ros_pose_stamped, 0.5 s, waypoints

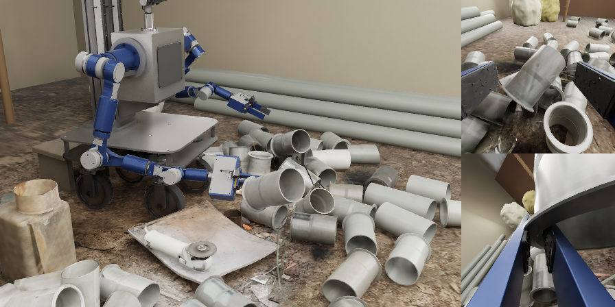R 578 -292 319, 99 13 0, 9 -72 -68, 12. L 386 394 366, 93 -1 -36, 0 -100 3, 86. Camera 999 -1733 967, -33 88 -34, 94 35 0
right_pose: {position: {x: 0.5779, y: -0.2922, z: 0.3193}, orientation: {x: -0.672, y: 0.218, z: -0.640, w: 0.302}}
right_gripper: {position: 0.0120}
left_pose: {position: {x: 0.3860, y: 0.3943, z: 0.3659}, orientation: {x: 0.826, y: 0.008, z: 0.564, w: 0.013}}
left_gripper: {position: 0.0860}

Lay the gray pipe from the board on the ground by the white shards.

right_pose: {position: {x: 0.6366, y: -0.3701, z: 0.1366}, orientation: {x: -0.833, y: 0.237, z: -0.493, w: 0.085}}
right_gripper: {position: 0.0000}
left_pose: {position: {x: 0.3860, y: 0.3943, z: 0.3659}, orientation: {x: 0.826, y: 0.007, z: 0.564, w: 0.013}}
